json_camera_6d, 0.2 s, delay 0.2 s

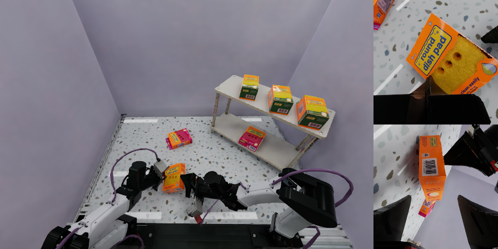R -2 270 744, -84 13 53, -48 -62 -62, 86. L -111 269 791, 63 -9 77, 67 56 -48, 0. Camera 809, -2 -70 -72
{"right": {"position": [-0.002, 0.270, 0.744], "rotation": [-0.244, 0.775, -0.583, -0.485, -0.618, -0.619], "gripper": 0.086}, "left": {"position": [-0.111, 0.269, 0.791], "rotation": [0.394, -0.821, -0.413, 0.670, 0.564, -0.482], "gripper": 0.000}}

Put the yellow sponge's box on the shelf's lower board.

{"right": {"position": [0.003, 0.264, 0.751], "rotation": [-0.286, 0.775, -0.564, -0.490, -0.624, -0.609], "gripper": 0.085}, "left": {"position": [-0.104, 0.284, 0.787], "rotation": [0.390, -0.838, -0.381, 0.642, 0.544, -0.541], "gripper": 0.000}}
